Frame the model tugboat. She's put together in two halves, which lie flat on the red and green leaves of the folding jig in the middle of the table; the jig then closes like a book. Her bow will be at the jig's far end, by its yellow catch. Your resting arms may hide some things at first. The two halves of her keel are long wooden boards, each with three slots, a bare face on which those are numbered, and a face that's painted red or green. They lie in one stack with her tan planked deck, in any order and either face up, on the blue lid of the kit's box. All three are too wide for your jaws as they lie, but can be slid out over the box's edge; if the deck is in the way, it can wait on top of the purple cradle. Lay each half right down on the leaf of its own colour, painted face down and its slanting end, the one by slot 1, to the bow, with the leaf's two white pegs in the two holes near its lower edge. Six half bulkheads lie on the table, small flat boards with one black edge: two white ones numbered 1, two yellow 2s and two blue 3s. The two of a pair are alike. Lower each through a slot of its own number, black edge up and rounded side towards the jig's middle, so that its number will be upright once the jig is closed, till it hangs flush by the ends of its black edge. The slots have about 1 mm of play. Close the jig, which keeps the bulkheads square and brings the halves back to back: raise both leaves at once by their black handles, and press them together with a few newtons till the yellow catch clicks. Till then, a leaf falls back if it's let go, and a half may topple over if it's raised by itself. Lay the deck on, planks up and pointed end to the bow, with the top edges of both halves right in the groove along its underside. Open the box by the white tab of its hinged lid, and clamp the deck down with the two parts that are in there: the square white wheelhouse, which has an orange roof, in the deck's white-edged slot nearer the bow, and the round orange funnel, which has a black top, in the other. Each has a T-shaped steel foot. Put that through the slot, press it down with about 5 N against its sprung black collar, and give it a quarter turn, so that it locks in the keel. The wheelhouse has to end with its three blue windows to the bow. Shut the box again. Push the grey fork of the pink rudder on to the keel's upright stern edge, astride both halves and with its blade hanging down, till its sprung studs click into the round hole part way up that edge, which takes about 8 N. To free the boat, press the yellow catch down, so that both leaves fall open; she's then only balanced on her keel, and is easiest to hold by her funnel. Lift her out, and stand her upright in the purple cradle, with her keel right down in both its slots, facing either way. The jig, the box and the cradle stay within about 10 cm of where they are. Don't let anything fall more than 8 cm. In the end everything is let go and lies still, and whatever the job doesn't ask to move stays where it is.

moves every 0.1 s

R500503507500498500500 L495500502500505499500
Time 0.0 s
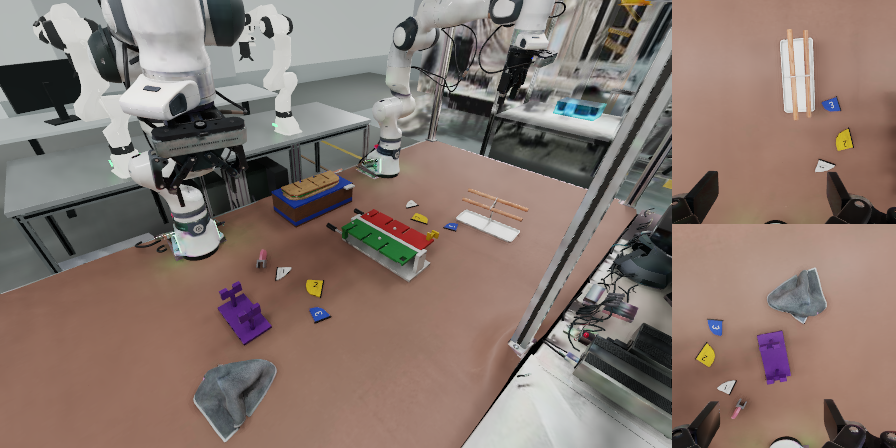C535 R441572374492599510416499446084e381523466 L653570543501600506426505433085e584523635

R500507514500496500500 L490500504500509498500
R500514529500491499500 L479500509499520496500
R499519543500487498500 L469500515499528494500
R498525561499483497500 L456499523499539492500
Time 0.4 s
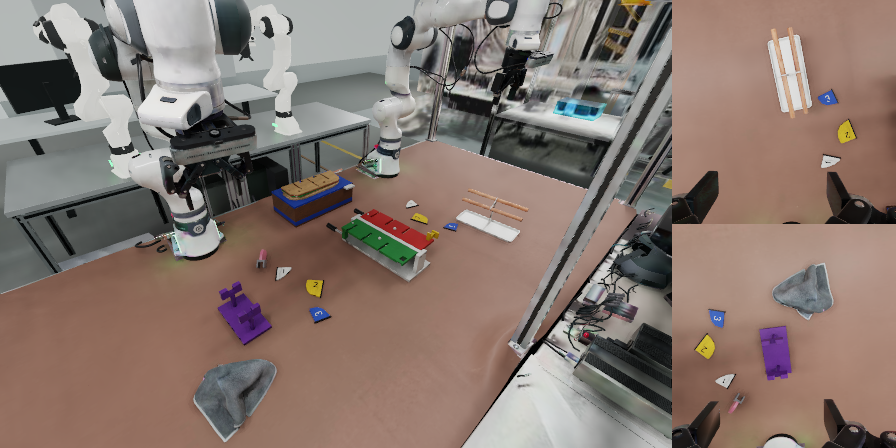C535 R442577380491599511421499439084e379522469 L648571543503600504415505448085e581522638

R495530576498480496500 L447498530499547489500
R494535587498477494500 L442496535500552487500
R493538593499476494500 L440495538500555485500
R491540595499476493500 L440494539502555484500
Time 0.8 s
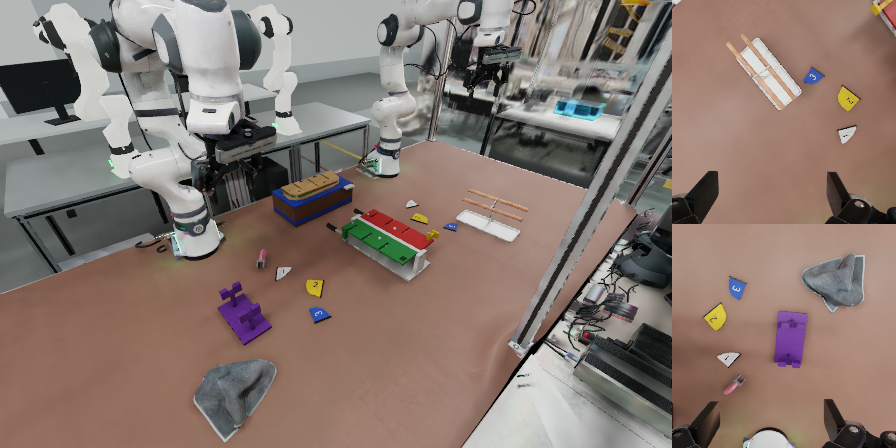C535 R443586402490599509437501423084e370521485 L631568549513599500401513497085e569521653

R491542593499476493500 L441493538503556484500
R492542591498476493460 L443492537505555483461
R492542589498475493460 L444492535506555483461
R493541588498475493460 L446491533507554482462
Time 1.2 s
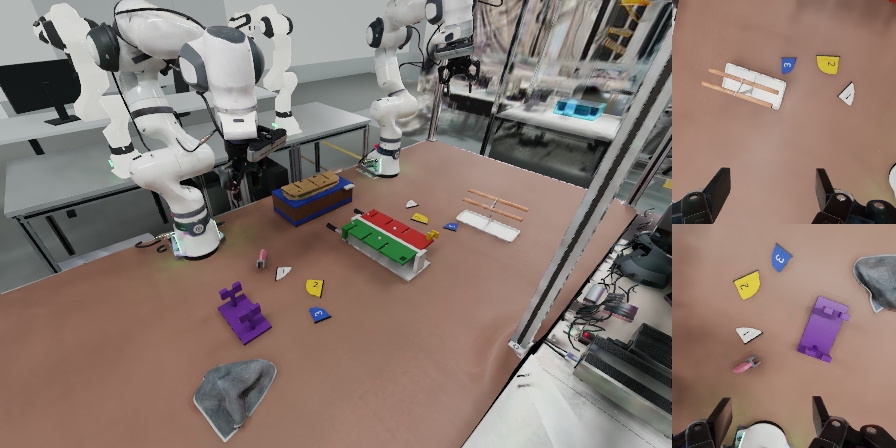C535 R442599428491599508458504409060e357523500 L613565558525597494417524551062e561524672

R493541586498475493472 L446491531508554481477
R493540585498476493487 L447491531510554480492
R494540584498476493500 L447492532511553479500
R494539583498476493500 L447494533514552479500
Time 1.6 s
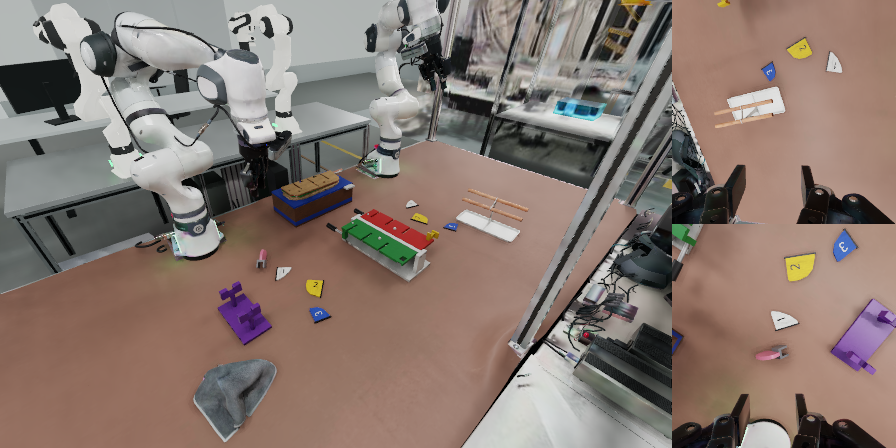C535 R442611453492599507482505402040e344529509 L595562564537592487461528588047e560530687

R495539582498476493500 L447496535516551478500
R495539580498475493500 L448502534517550477500
R495538579498475493500 L449507533518549477500
R495538578498475493500 L451516532519548476500
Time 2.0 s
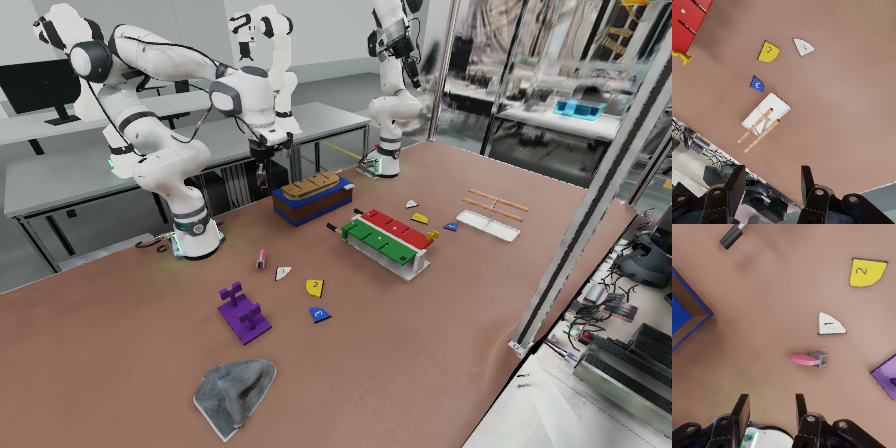C535 R441623479493600504508505400040e332534509 L577562572547586481515514598047e566535697

R496538578499476493500 L453522532520546475500
R497538577499476494500 L455530530521544475500
R498537577499476494500 L457536529522543475500
R499537576499475495500 L460542527522541475500
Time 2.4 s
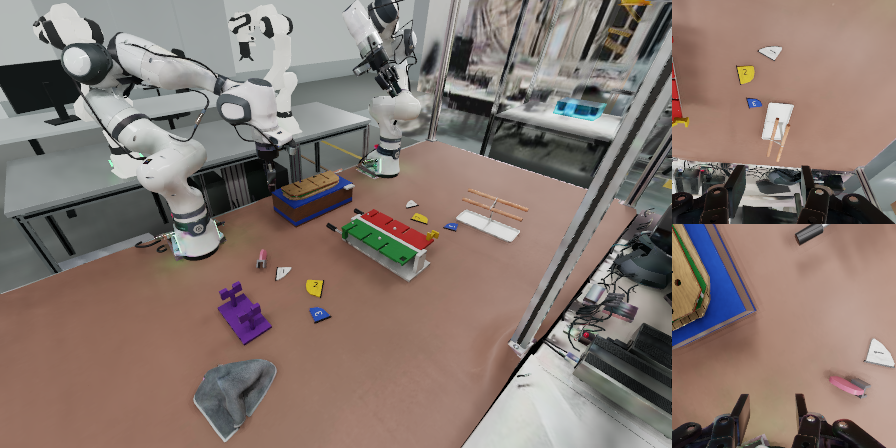C535 R440635503496600501533502406040e326536504 L559571580555580476557486581047e573537701

R500538577500475496500 L462546526522539475500
R501537573501477498500 L463549524522537474500
R502537570502479499500 L462551522523535474500
R503532560503482501500 L460553519524534474500
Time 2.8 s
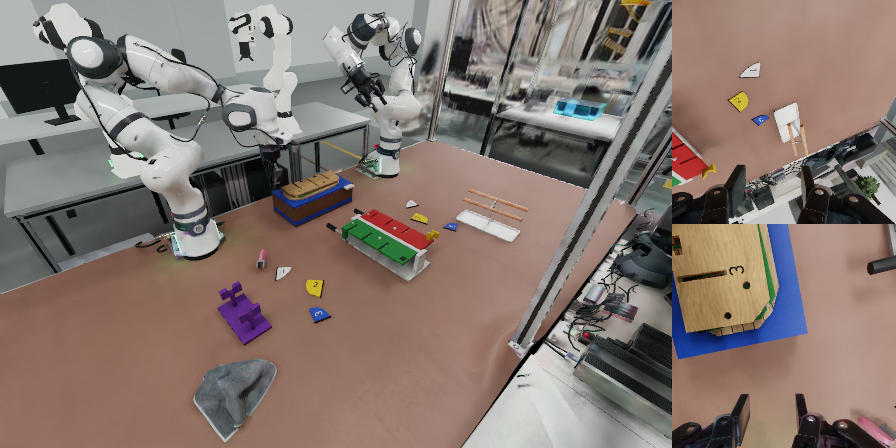C535 R439645523501600497554497416040e329533500 L546587588563572470575455549047e579536699

R504526554503485501500 L458554517525533474500
R505517544504489502500e536484505 L457555515527532474500
R505511536504491501500 L455556514527531473500
R505505524503495501500 L454557514528530473500
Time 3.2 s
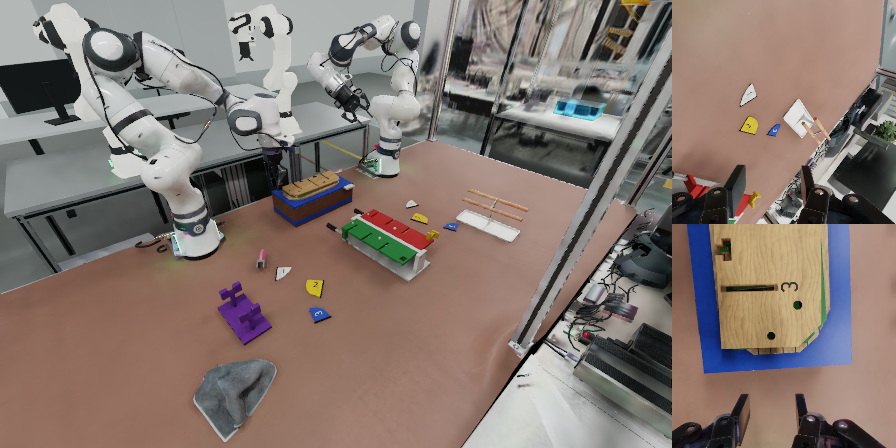C535 R439652534500600498563498423040e338529500 L534604595570563467570429511047e576529687

R507501514503497500500 L452557513529530473500
R507499508 L448556513530529473500
R507498506 L445556513531527473500
R507498505 L444556515532525472500
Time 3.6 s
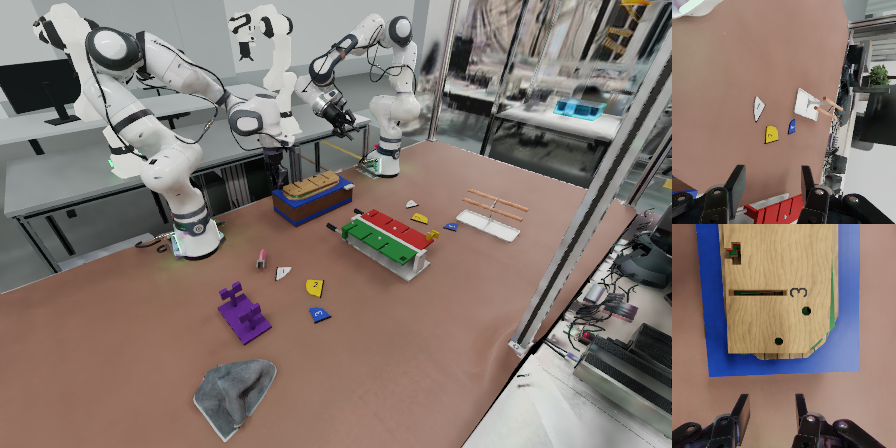C535 R439652536500600498565499424040e339528501 L521621600575554461546416472047e563523665

R506498506 L444556516533524471500
R506499505 L443556517534522471500
R504500504 L442557518535521470500
R502501503 L444554518533519471500
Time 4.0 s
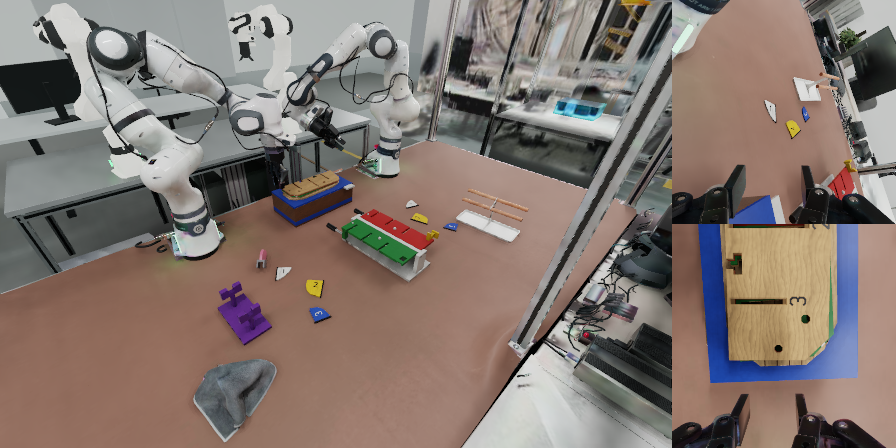C535 R440651537500600500565500424040e340528501 L507636605579546459513422438047e542529633

R500501501 L447550517531518472500
L454540513526515475500
L460531510521513478500
L469518506515510484500
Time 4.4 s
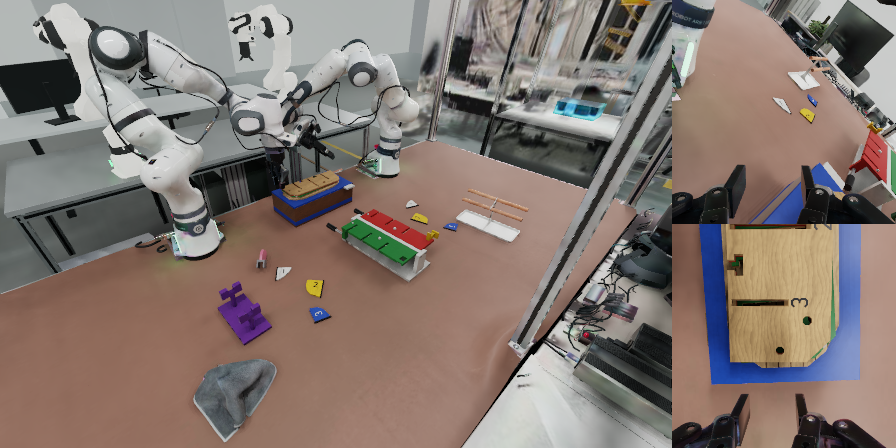C535 R440652537500600501565500424040e341528502 L495651611583538458486442420047e523548616

L475509502511508488500
L483500498506506493500
Re496503504 L488495495503504496500
Re496503504 L492492494501503497500
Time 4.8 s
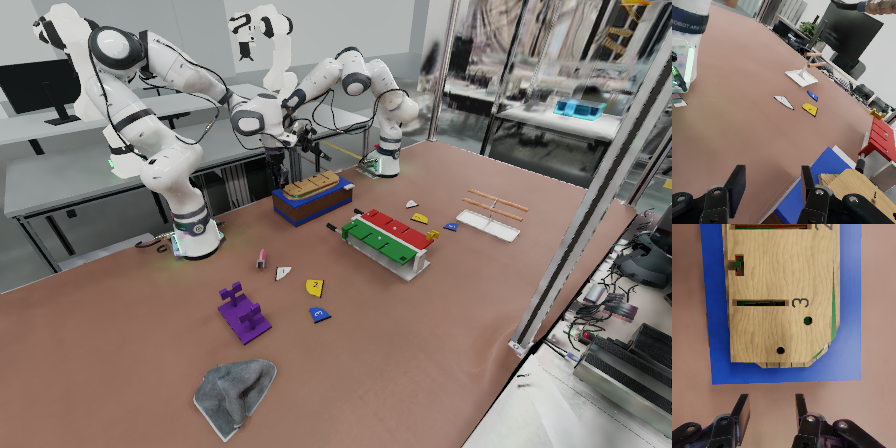C535 R440652537500600501565501424040e341528502 L492654612584536459480450416047e517554614

L494492494500503498500
R500498498 L495493494499503498500
R500498498 L496494495499503498500
R500497499 L496494496499503498500
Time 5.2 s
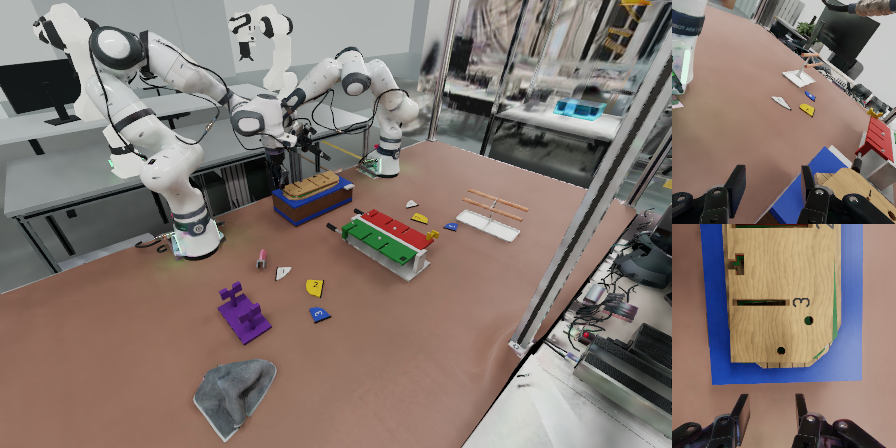C535 R440652537500600501565501424040e341528502 L491653611583535458479450416047e517554614

R500497499 L497496497
R500497498 L498498498
R500498498
R499498498
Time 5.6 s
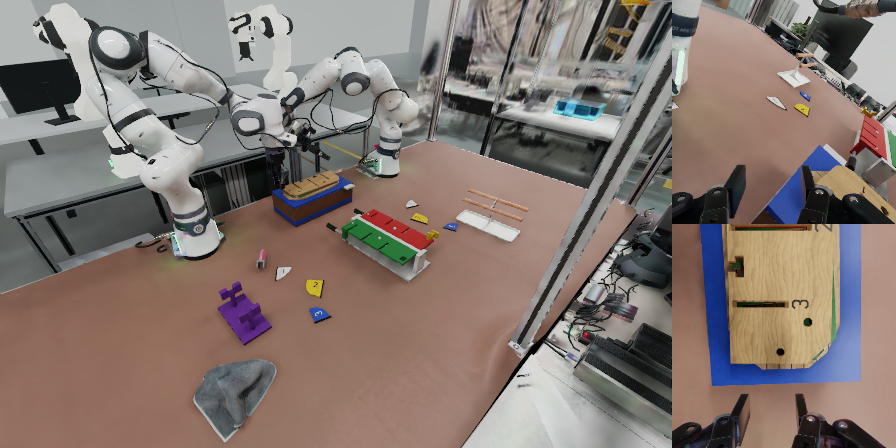C535 R441652537500600501565500424040e341528502 L490652611583534456477450417047e516554615

R499499498
R498499498
R498500498
R498501499
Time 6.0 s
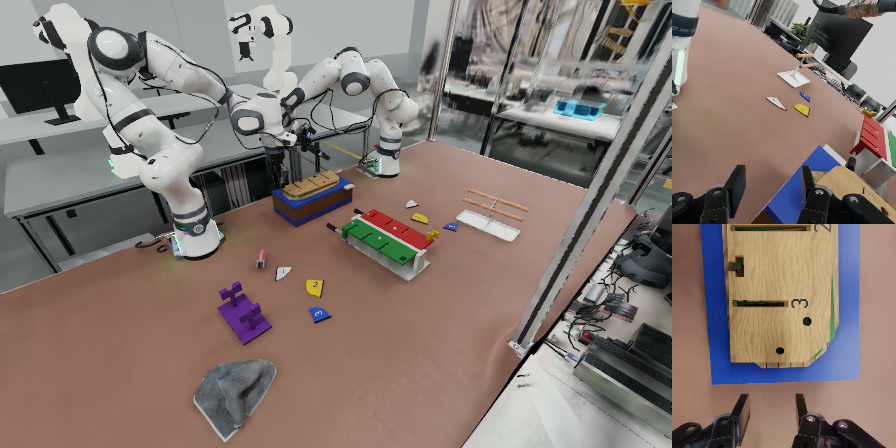C535 R440651537500600500565500424040e340528503 L490652611583534456477449417047e516554615

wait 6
R502507501500501500500
R505514504500502500500
R506521505
R506527506
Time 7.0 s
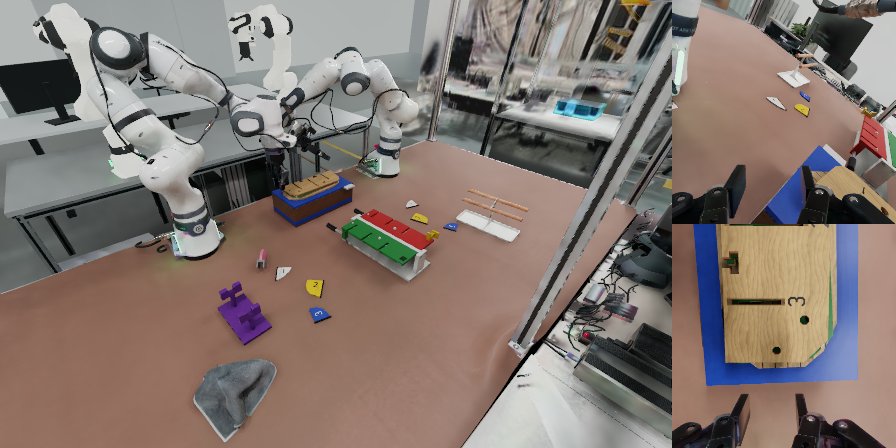C535 R441654536501600499565498424040e341528504 L490652611583534456477449417047e516554615

R504526508501503501500
R503523509502503502500
R502518510503502502500
R503514509503502502500
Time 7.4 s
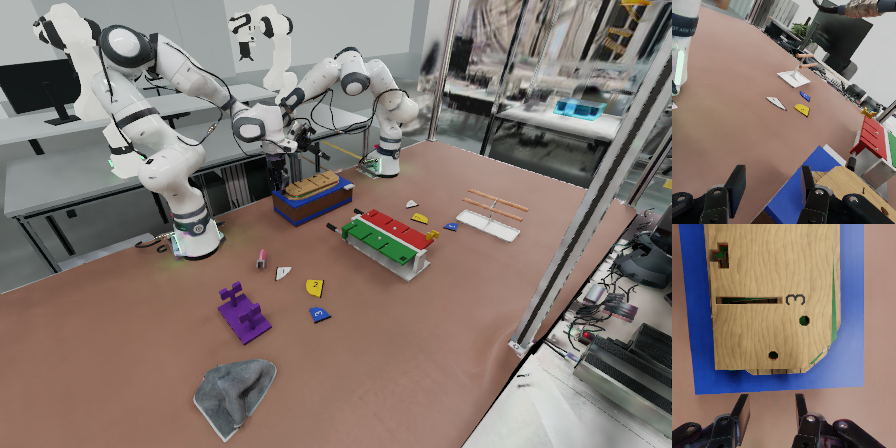C535 R441658536501600498564498423040e345527505 L490652611583534456477449417047e516554615

R503511509502502501500
R502509508
R502507508
R502506508
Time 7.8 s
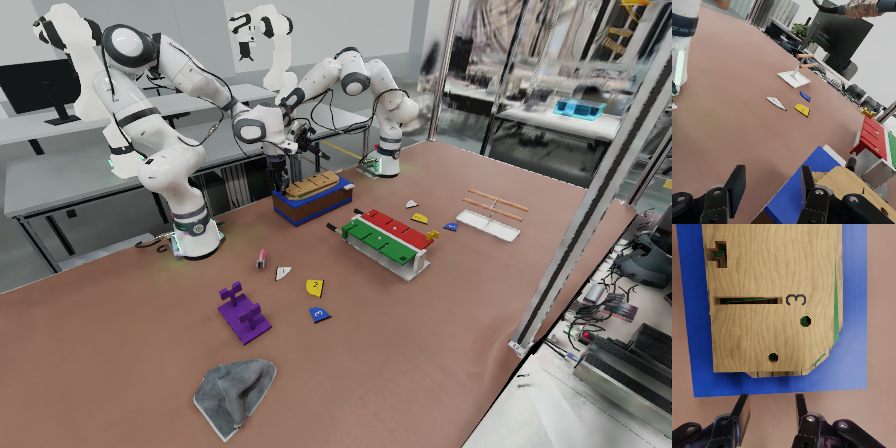C535 R441660536501600499564499423040e347527505 L490652611583534456477449417047e516554615

R502506508
R502505508
R501505507
R501504506
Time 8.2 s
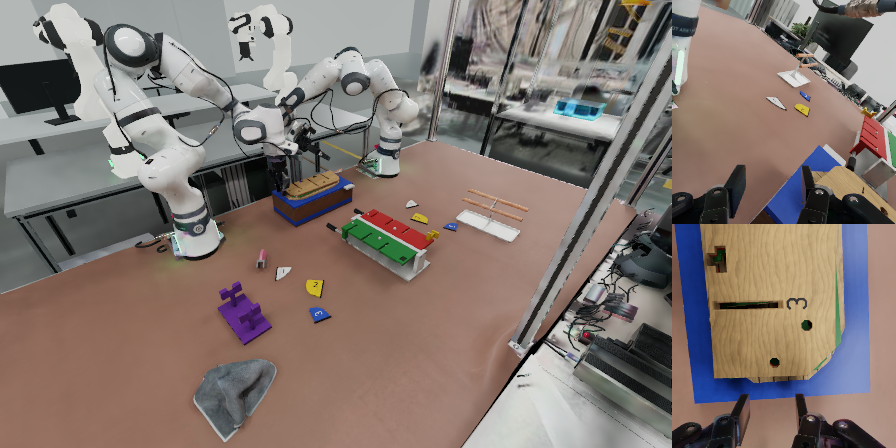C535 R442661537501600500563499422040e349526505 L490652611583534456477450417047e516554615

R501502505
R501500503
R501498502
R502497501
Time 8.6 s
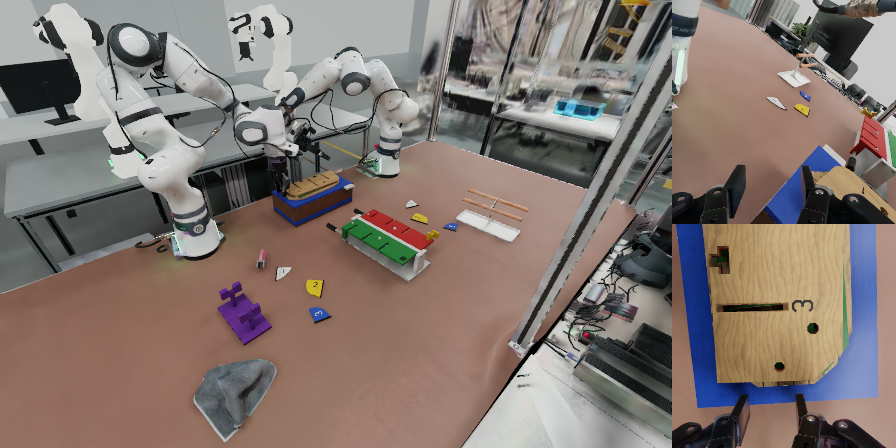C535 R442662539500600500563500422040e351525504 L490652611583534456477450417047e516554615

R501497500
R501498499
R500499498
R499499498
R499499498
R499499498
R499499498
R499499498
R499499499
R499499499
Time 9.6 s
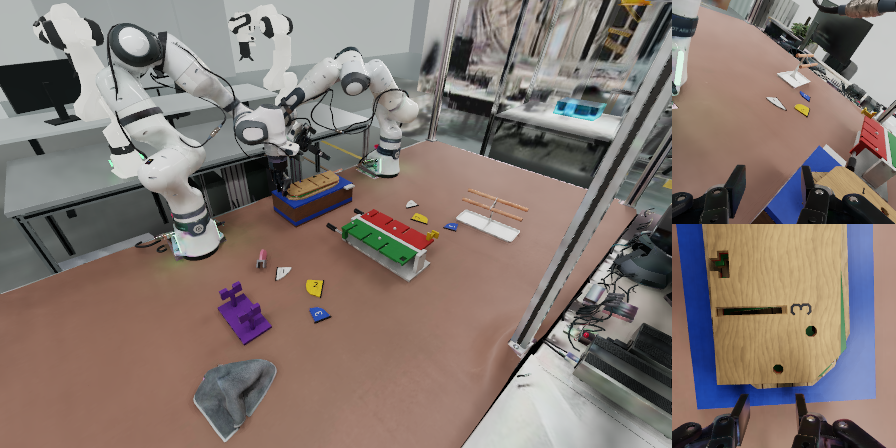C535 R442661539500600500563500422040e352525504 L490652611583534456477450417047e516554615

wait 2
R502499502
R505500504
R508500507
R511501510
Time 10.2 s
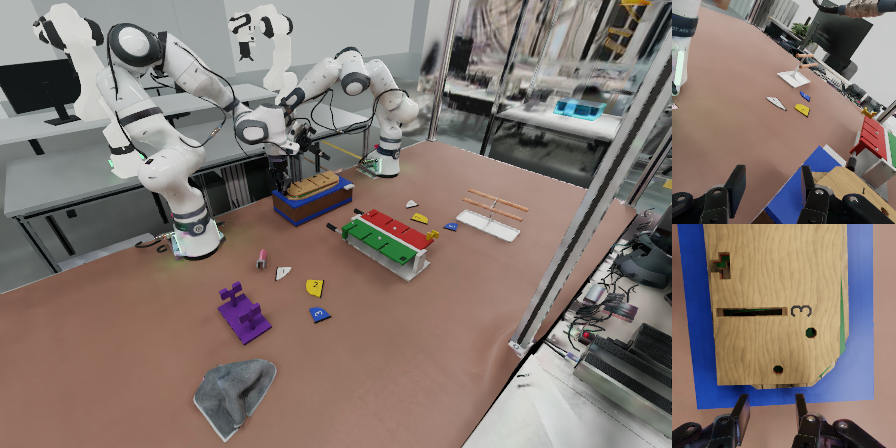C535 R443660539501600499563499423040e352525504 L490652611583534456477450417047e516554615

R514502513
R516504515
R517505518
R518506520502500502500
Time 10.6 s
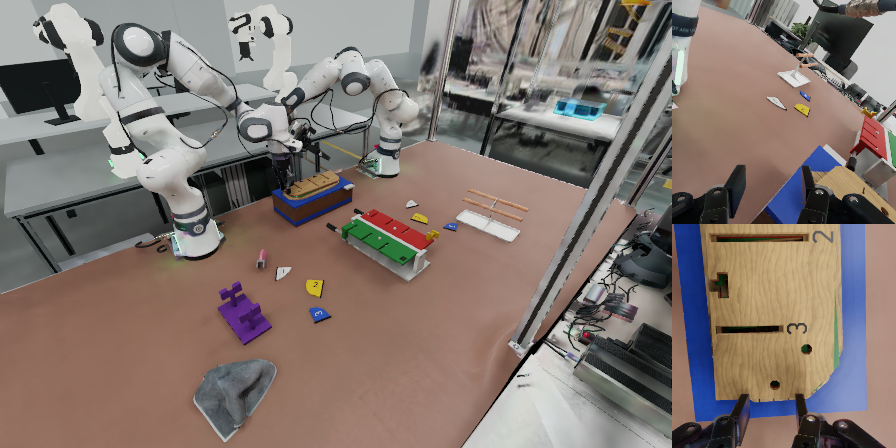C535 R446660541502600497563497423040e355525505 L490652611583534456477450417047e516554615

R518506521503500502500
R518506522503501502500
R519506523504501501500
R519506524504501501500
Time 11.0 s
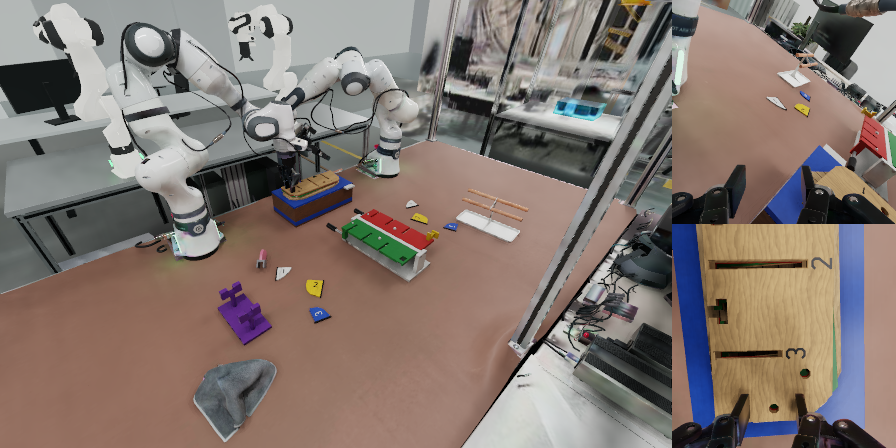C535 R451660544501600497563497423040e362524505 L490652611583534456477450417047e516554615

R519506524504500501500
R518506525504500501500
R517506526505500501500
R517506527505501501500
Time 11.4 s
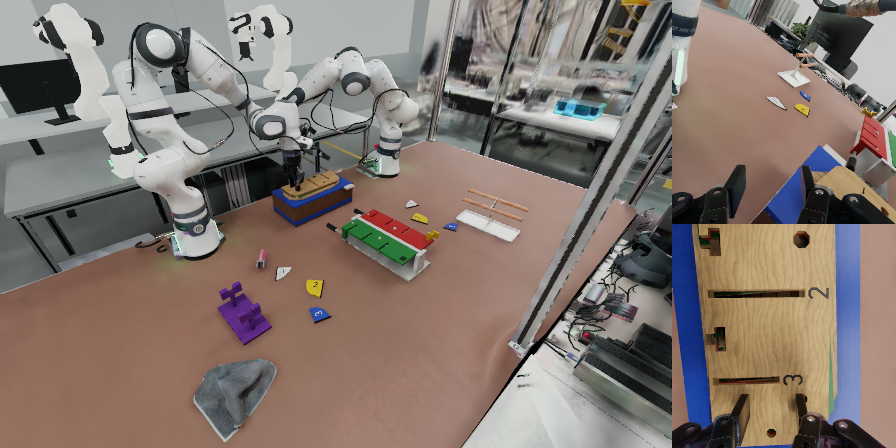C535 R456660547501600495564495423040e370523504 L490652611583534456477450417047e516554615

R516506527506501501500
R516506528506501502500
R514506528507501502500
R512507529508501503500
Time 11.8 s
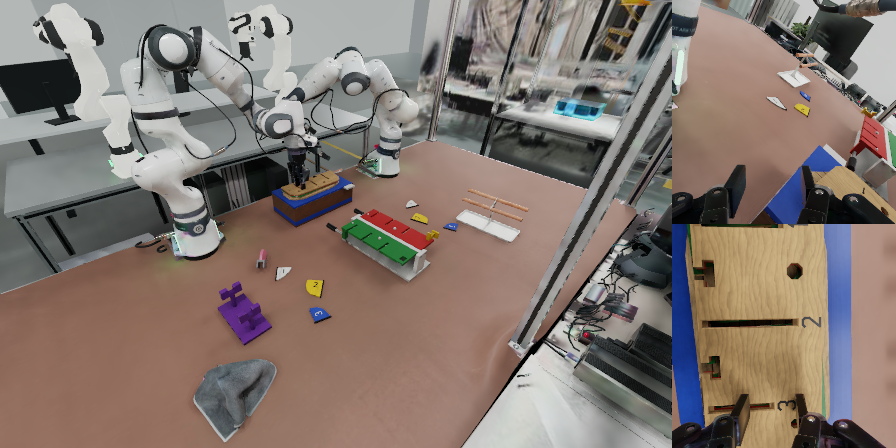C535 R461659549503600492563492423040e379523501 L490652611583534456477450417047e516554615

R500500500500500500500
R500500500500500500500
R500500502
R500500502
R500495502
R500490502
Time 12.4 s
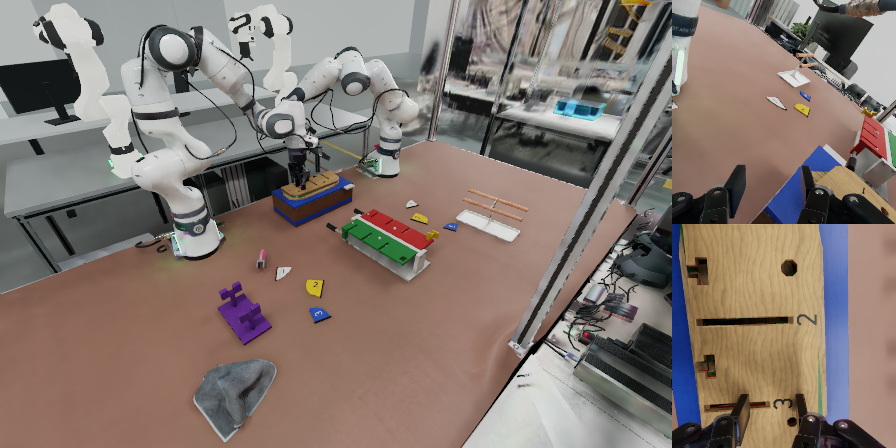C535 R461659548501600492563493422040e379523500 L490652611583534456477450417047e516554615

R502486505
R504484508502499499500
R506486513503498499500
R507490515504497500500
